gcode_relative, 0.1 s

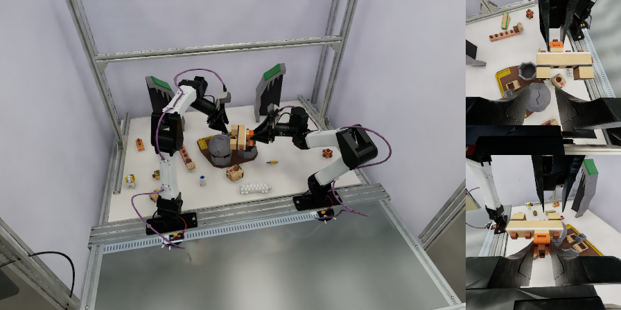R 234 -70 216, 24 97 1, 97 -24 -1, 31. L 296 33 236, -21 -83 -51, -97 25 1, 54. Camera -687 178 999, 72 -13 -69, -18 -98 0

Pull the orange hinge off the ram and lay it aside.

T1 G91 G1 X0.0 Y0.0 Z0.0 A0.0 B0.0 C0.0 S0.0
T2 G91 G1 X-1.9 Y-3.1 Z-2.0 A-0.1 B0.0 C-0.2 S53.6
